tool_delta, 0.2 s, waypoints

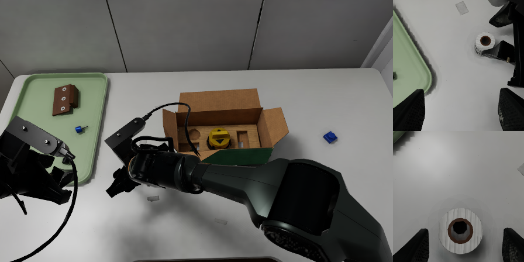R -153 639 287, -35 87 35, 71 0 71, 53. L -255 489 222, 28 82 50, 87 1 -50, 52. Camera 698, 0 85 53, 100 0 0

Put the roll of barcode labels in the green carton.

R501498513501501499490 L500499500500500500501
